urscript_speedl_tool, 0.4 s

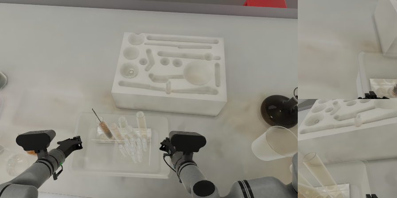R 54 754 197, -18 77 61, 97 26 -3, 3. L -290 754 206, 8 79 61, 100 -8 -3, 4. Camera 860, -2 90 44, 100 2 0

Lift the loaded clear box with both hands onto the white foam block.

speedl(in_tool([0.033, -0.014, -0.043, 0.00, 0.00, 0.00]), a=5) # right
rq_move(255) # right
speedl(in_tool([0.035, 0.005, -0.045, 0.01, 0.00, 0.00]), a=5) # left
rq_move(255) # left
